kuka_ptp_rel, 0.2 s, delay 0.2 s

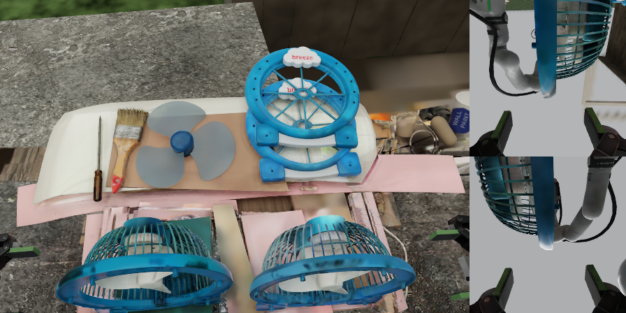R joints -48 23 -2 -139 44 66 14, 274 -306 257, 0 98 17, -100 0 0, 85. L joints 25 25 22 -131 -47 60 -11, 311 326 266, -6 -99 8, 100 -7 -1, 86. Camera 126 37 892, 51 -5 -86, -10 -99 0

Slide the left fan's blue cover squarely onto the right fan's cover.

R: PTP_REL {A1 0.10, A2 -0.20, A3 0.04, A4 0.12, A5 0.16, A6 0.16, A7 0.03}
R: GRIP(85.6)
